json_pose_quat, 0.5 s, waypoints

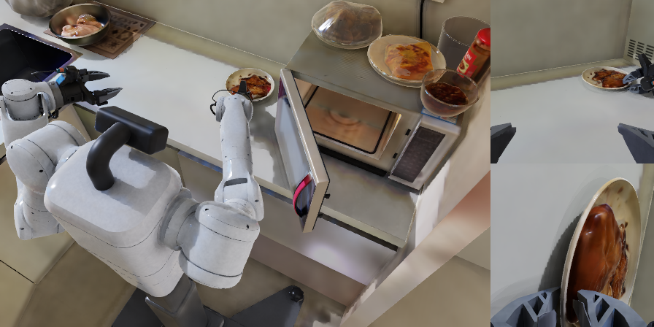R 645 89 21, 77 25 -59, 56 19 81, 16. L 357 411 191, 89 -35 -28, -37 -93 -1, 79. Camera -205 -362 951, 52 28 -81, 47 -88 0
{"right": {"position": [0.645, 0.089, 0.021], "rotation": [0.268, 0.520, 0.723, 0.366], "gripper": 0.016}, "left": {"position": [0.357, 0.411, 0.191], "rotation": [0.108, 0.786, -0.155, 0.589], "gripper": 0.079}}

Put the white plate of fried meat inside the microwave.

{"right": {"position": [0.648, 0.089, 0.015], "rotation": [0.265, 0.525, 0.722, 0.366], "gripper": 0.004}}
